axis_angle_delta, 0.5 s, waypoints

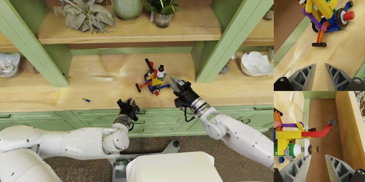R 506 -149 176, 84 54 -4, 6 -1 100, 30. L 458 65 52, 86 -26 -44, -50 -60 -63, 15. Camera 85 53 809, 50 -2 -87, -5 -100 0

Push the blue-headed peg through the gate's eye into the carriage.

right position: -0.9 4.6 0.8; rotation: 0.21 0.96 0.17 15.4; gripper: 3.1
left position: 1.9 -3.4 0.0; rotation: 0.25 0.54 0.81 6.6; gripper: 1.5
